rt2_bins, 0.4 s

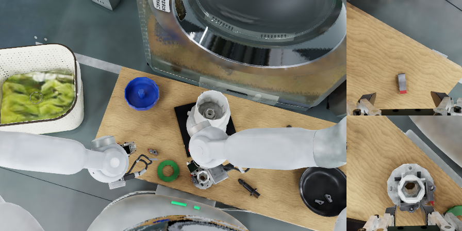R 318 -9 165, 0 0 -100, -69 73 0, 34. L 307 263 173, 30 17 -94, -49 87 0, 80. Camera 105 22 1264, 31 8 -95, 26 -97 0

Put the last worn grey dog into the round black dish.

0 128 128 128 128 128 128 191 128 128 128 128 128 128 41
